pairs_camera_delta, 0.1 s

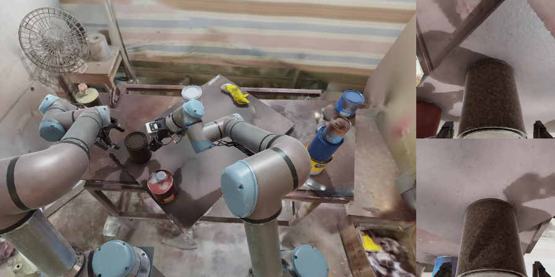R -267 7 1088, -73 38 57, -2 82 -57, 87. L -378 4 1083, 68 42 59, 2 -82 57, 87. Camera 1061, 3 -57 -82

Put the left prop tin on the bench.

R: position x=-7 y=+8 z=+11 rotation rx=+0.1 ry=+0.0 rz=+0.0 grip=+1 | L: position x=+8 y=+10 z=+13 rotation rx=-0.3 ry=+0.1 rz=-0.1 grip=+1
